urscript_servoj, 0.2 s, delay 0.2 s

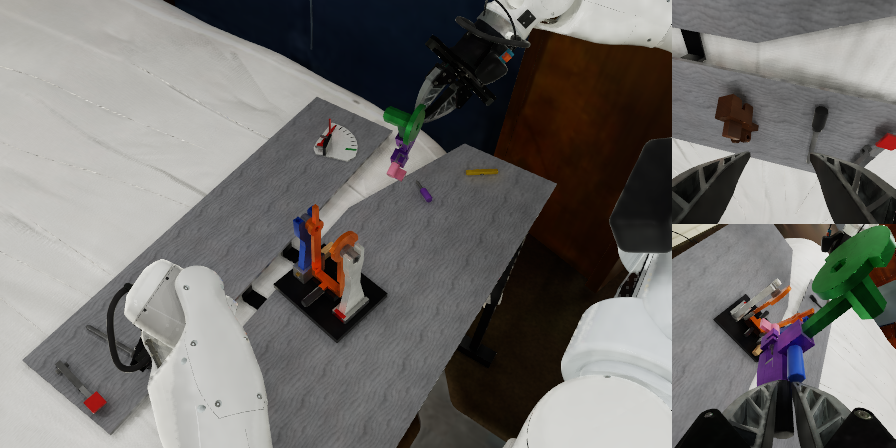R joints 28 -2 -18 -109 30 -21 61, 400 -221 431, 30 69 -65, 66 34 67, 14. L joints 23 -31 -25 -95 45 -41 -56, 552 252 291, 51 -11 -85, -11 98 -19, 49. Camera 108 450 1038, 36 -52 -78, -82 -57 0
servoj([0.4855, -0.0429, -0.3144, -1.9022, 0.5151, -0.3739, 1.0699]) # right
rq_move(211) # right
servoj([0.3958, -0.5341, -0.4298, -1.6514, 0.7894, -0.7234, -0.9702]) # left
rq_move(101) # left

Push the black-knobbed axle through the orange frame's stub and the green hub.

rq_move(255) # right
servoj([0.3961, -0.6424, -0.3513, -1.4668, 0.9901, -0.8246, -0.9400]) # left
rq_move(98) # left
